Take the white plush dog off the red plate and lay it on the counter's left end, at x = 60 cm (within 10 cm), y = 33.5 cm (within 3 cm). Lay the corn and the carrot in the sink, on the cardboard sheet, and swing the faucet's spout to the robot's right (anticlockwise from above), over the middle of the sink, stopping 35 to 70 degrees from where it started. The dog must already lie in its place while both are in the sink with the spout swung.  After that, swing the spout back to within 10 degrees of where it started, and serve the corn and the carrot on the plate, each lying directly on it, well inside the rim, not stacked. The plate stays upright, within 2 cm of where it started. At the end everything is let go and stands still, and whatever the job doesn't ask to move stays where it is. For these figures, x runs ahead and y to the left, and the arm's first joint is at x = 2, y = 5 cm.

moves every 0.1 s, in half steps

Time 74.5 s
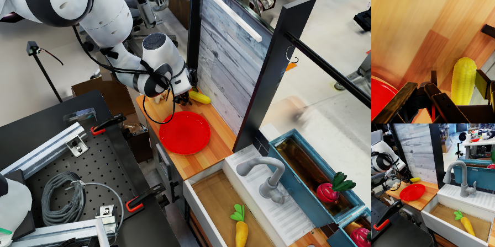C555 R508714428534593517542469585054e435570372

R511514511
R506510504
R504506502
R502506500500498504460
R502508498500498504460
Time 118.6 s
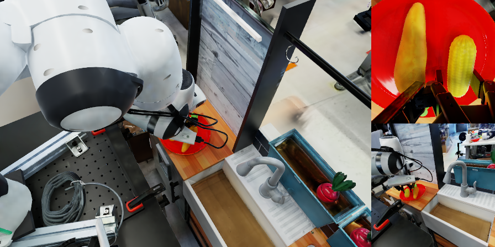C555 R492712393495597523402490519041e466557323

R484368469496524500540
R469344452492534501540
R452334435490540501540
R441330426490544501532
R439346424490538501522
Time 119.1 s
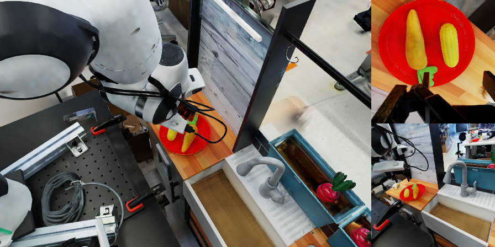C555 R491689389501597523408492539077e456538319

R441364424490532501513
R449398430490522503500
R456426437490514503500
R463456449490508505500
R471476460492504505500
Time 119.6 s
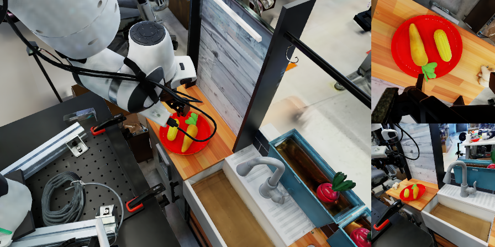C555 R487673383505598521414493550085e443523314

R474488470492502505500
R478494474494502506500
R480496477494502506500
R482496477494500506500
R485494481494500504500
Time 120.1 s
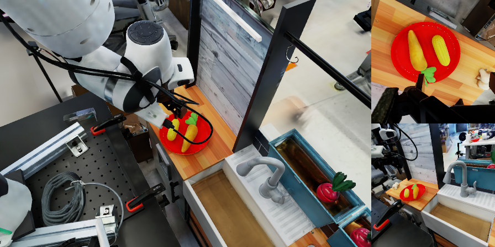C555 R485673381503598520415492552085e442522313

R491494485
R497496492
R500498496
hold
hold
